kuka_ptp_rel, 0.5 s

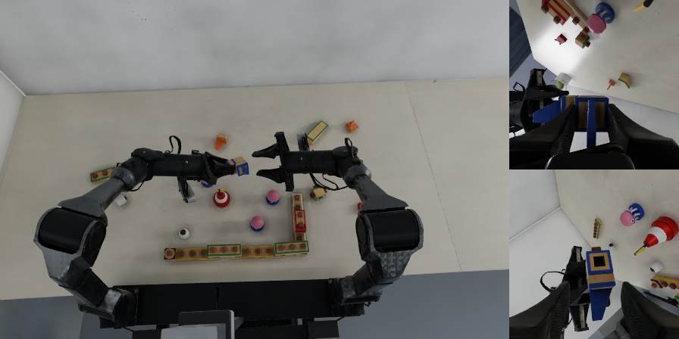R joints 3 98 -52 83 65 -3, 326 -85 208, 19 90 -39, -63 -19 -75, 51. L joints -19 105 -60 -85 55 -94, 328 3 186, 12 -89 -44, 75 38 -55, 31. Camera -40 -48 1013, 40 -3 -92, -5 -100 1

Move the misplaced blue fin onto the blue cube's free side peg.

R: PTP_REL {A1 -0.19, A2 0.05, A3 0.10, A4 -0.01, A5 0.09, A6 -0.17}
R: GRIP(51.9)
L: PTP_REL {A1 -0.23, A2 0.56, A3 0.20, A4 -2.23, A5 0.31, A6 -1.30}
L: GRIP(0.0)
